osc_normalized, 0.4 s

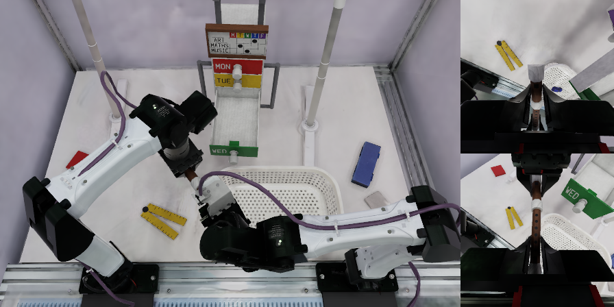R 111 46 210, 77 47 -43, 57 -82 12, 20. L 222 122 207, 30 12 -95, 59 -80 8, 23. Camera -175 0 944, 51 2 -86, 0 -100 -2

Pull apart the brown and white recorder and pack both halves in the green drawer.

[-0.036, -0.002, -0.025, 0.084, 0.089, 0.050, 1.00, 0.042, 0.048, 0.009, 0.027, -0.066, 0.018, 1.00]
